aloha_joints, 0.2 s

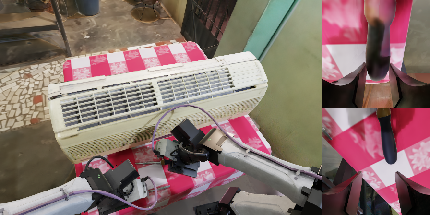R joints 34 70 43 -49 -3 -35, 179 -205 79, 18 18 -97, 92 -37 10, 56. L joints -64 91 49 -39 2 23, 118 85 32, 3 -16 -99, -100 -6 -2, 37. Camera -20 15 777, 54 -22 -81, -23 -97 11
[-1.116, 1.591, 0.861, -0.679, 0.043, 0.400, 0.42, 0.585, 1.220, 0.750, -0.848, -0.054, -0.604, 0.65]

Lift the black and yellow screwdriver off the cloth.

[-1.113, 1.593, 0.850, -0.716, 0.047, 0.394, 0.00, 0.598, 1.252, 0.749, -0.836, 0.015, -0.760, 0.64]
